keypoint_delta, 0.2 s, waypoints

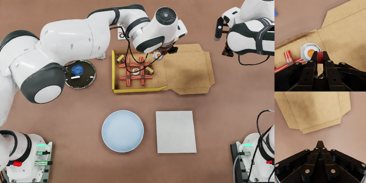R 391 855 521, 1 100 2, 24 -2 97, 0. L 118 910 563, 9 97 21, 93 -1 -37, 12. Camera 1032, -1 93 36, 100 1 0

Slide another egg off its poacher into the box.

R500500500501500504499500496 L480517506511497495534501486
